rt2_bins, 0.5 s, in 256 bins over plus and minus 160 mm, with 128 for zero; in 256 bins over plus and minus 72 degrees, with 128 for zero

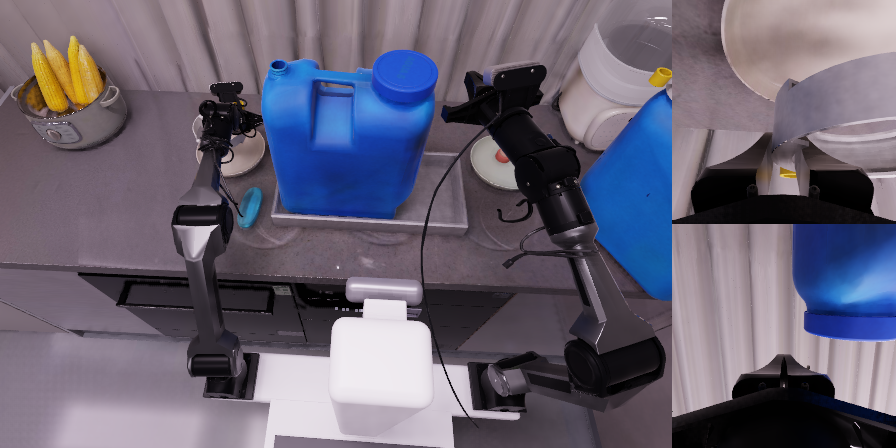R 401 -160 428, 95 30 -8, -30 95 1, 0. L 607 342 114, 67 9 -74, -14 99 0, 16. Camera -155 43 857, 52 3 -85, 4 -100 -1

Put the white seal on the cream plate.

0 128 128 128 128 128 128 255 135 128 102 128 128 128 254
